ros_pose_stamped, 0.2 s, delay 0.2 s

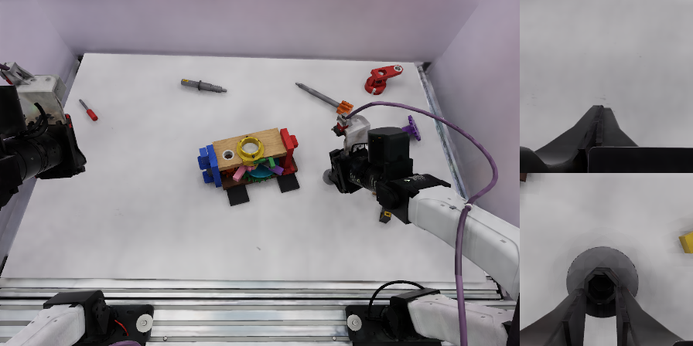R 323 -203 70, 63 34 -70, 48 -88 0, 17. L 278 325 216, 70 7 -71, 9 -100 0, 0. Camera -2 3 704, 46 -3 -89, 0 -100 3
right_pose: {position: {x: 0.3233, y: -0.2026, z: 0.0701}, orientation: {x: -0.892, y: -0.229, z: -0.378, w: 0.094}}
right_gripper: {position: 0.0174}
left_pose: {position: {x: 0.2777, y: 0.3249, z: 0.2157}, orientation: {x: -0.924, y: -0.044, z: -0.379, w: 0.017}}
left_gripper: {position: 0.0000}

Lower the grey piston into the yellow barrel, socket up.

right_pose: {position: {x: 0.3161, y: -0.2048, z: 0.0792}, orientation: {x: -0.897, y: -0.228, z: -0.367, w: 0.096}}
right_gripper: {position: 0.0000}
left_pose: {position: {x: 0.2777, y: 0.3249, z: 0.2156}, orientation: {x: -0.924, y: -0.044, z: -0.379, w: 0.017}}
